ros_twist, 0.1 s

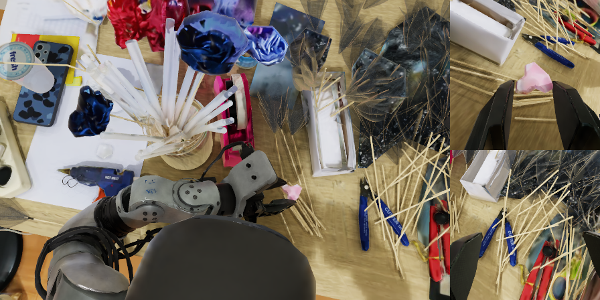R 179 -333 185, 67 45 -58, 54 -84 -3, 82. L 194 -59 98, 33 -83 -45, -79 -50 35, 32. Camera 108 21 708, 21 5 -98, 23 -97 0

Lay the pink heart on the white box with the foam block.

right_twist: {linear: {x: 0.000, y: 0.000, z: 0.000}, angular: {x: 0.00, y: 0.00, z: 0.00}}
right_gripper: {position: 0.082}
left_twist: {linear: {x: 0.050, y: -0.026, z: 0.000}, angular: {x: 0.13, y: -0.16, z: 0.01}}
left_gripper: {position: 0.029}
